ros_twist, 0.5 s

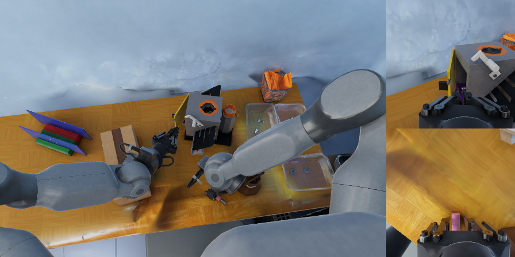R 301 -75 17, 0 0 -100, 66 -75 0, 31. L 531 37 130, 76 -48 -44, -54 -84 0, 8. Camera 103 34 990, 44 -6 -90, -13 -99 0

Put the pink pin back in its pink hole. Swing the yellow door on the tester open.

right_twist: {linear: {x: -0.001, y: 0.000, z: -0.001}, angular: {x: 0.00, y: 0.00, z: 0.00}}
right_gripper: {position: 0.028}
left_twist: {linear: {x: 0.000, y: 0.001, z: 0.001}, angular: {x: 0.00, y: 0.00, z: 0.00}}
left_gripper: {position: 0.007}
